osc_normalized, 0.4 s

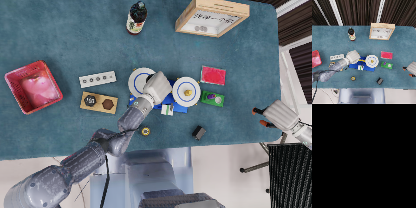R 325 -375 151, -18 19 -97, 72 69 0, 37, tips -14 94 125, -27 130 139, -29 76 89, -43 78 74, -58 79 61. L 431 57 117, -11 -7 -99, 60 -80 -1, 18, tips 4 97 116, 25 115 141, 23 80 76, 40 82 68, 57 81 60. Camera 350 246 894, 5 -25 -97, -3 -97 25

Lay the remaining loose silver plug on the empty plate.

[0.000, 0.000, 0.000, 0.000, 0.000, 0.000, 0.24, 0.000, 0.000, 0.000, 0.000, 0.000, 0.000, 0.000, 0.000, 0.000, 0.000, 0.000, 0.000, 0.000, 0.000, 0.000, -0.002, 0.000, -0.034, -0.012, 0.000, -0.003, 0.63, 0.000, 0.000, 0.000, 0.000, 0.000, 0.000, 0.000, 0.000, 0.000, 0.000, 0.000, 0.000, 0.000, 0.000, 0.000]
